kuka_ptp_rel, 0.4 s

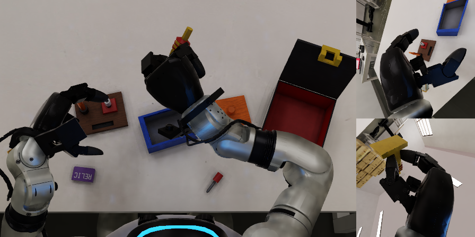R joints -52 -40 64 -21 -79 30 20, 358 -4 196, 84 -11 -53, 34 87 37, 11, tips 6 76 128, 5 95 124, -40 44 61. L joints -2 39 12 -46 1 59 -39, 254 131 157, -1 -83 -56, -100 4 -3, 88, tips -10 -32 131, -11 -136 134, -41 -42 56. Camera 0 -15 874, 34 0 -94, -2 -100 -1

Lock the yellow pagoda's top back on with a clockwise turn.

R: PTP_REL {A1 2.28, A2 5.77, A3 -1.29, A4 -0.12, A5 -1.67, A6 8.62, A7 13.45}
R: GRIP(0.0)
L: PTP_REL {A1 0.05, A2 0.00, A3 0.00, A4 0.13, A5 0.00, A6 -0.10, A7 0.03}
L: GRIP(93.9)
